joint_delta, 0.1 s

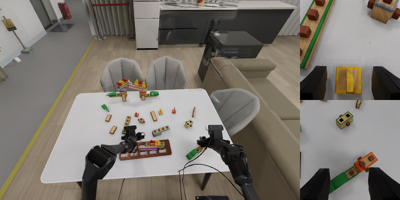R joints -4 55 -45 0 43 0, 270 -304 232, 67 -4 -74, -5 -100 0, 43. L joints -31 118 -59 -79 -22 53, 434 116 21, 70 0 -71, 1 -100 1, 52. Camera -68 23 907, 69 -3 -72, -5 -100 0

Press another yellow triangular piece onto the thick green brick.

R500500500500500500501 L497500499490493505499
